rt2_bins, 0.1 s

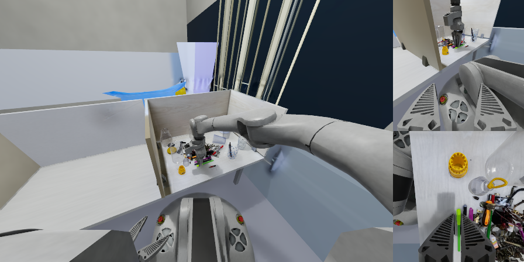R 421 4 26, 3 -5 -100, 92 38 1, 17. L 51 202 51, 74 -42 -53, -50 -87 0, 119. Base. Camera -121 28 657, 84 0 -54, 0 -100 0

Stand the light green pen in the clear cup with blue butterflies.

0 129 127 127 128 128 128 219 128 128 128 128 128 128 3 128 128 128
